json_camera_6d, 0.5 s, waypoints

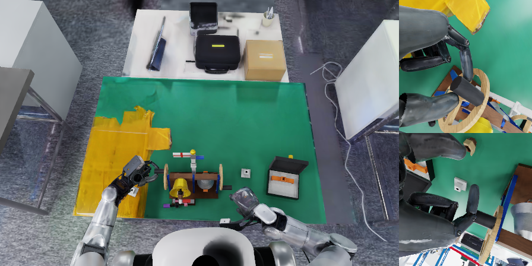R 155 309 1187, -11 26 96, -51 -84 17, 36, tips 74 130 69, 41 135 144, 26 99 68, 2 107 71, -20 113 68. L -185 168 1182, 98 11 19, 0 87 -49, 19, tips 47 -127 83, 6 -127 145, -8 -97 68, -29 -99 69, -49 -98 67. Camera 1326, 1 -41 -91
{"right": {"position": [0.155, 0.309, 1.187], "rotation": [-0.852, 0.471, -0.228, -0.511, -0.843, 0.168], "gripper": 0.036, "thumb": [0.074, 0.130, 0.069], "index": [0.041, 0.135, 0.144], "middle": [0.026, 0.099, 0.068], "ring": [0.002, 0.107, 0.071], "little": [-0.020, 0.113, 0.068]}, "left": {"position": [-0.185, 0.168, 1.182], "rotation": [0.215, -0.480, -0.850, 0.000, 0.871, -0.492], "gripper": 0.019, "thumb": [0.047, -0.127, 0.083], "index": [0.006, -0.127, 0.145], "middle": [-0.008, -0.097, 0.068], "ring": [-0.029, -0.099, 0.069], "little": [-0.049, -0.098, 0.067]}}

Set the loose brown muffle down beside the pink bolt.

{"right": {"position": [0.176, 0.329, 1.259], "rotation": [-0.629, 0.727, 0.276, -0.661, -0.687, 0.302], "gripper": 0.041, "thumb": [0.074, 0.130, 0.069], "index": [0.041, 0.135, 0.144], "middle": [0.026, 0.099, 0.068], "ring": [0.002, 0.107, 0.071], "little": [-0.020, 0.113, 0.068]}, "left": {"position": [-0.185, 0.209, 1.171], "rotation": [0.211, -0.479, -0.852, 0.002, 0.872, -0.490], "gripper": 0.000, "thumb": [0.048, -0.126, 0.084], "index": [0.007, -0.126, 0.145], "middle": [-0.008, -0.097, 0.068], "ring": [-0.029, -0.099, 0.069], "little": [-0.049, -0.098, 0.067]}}
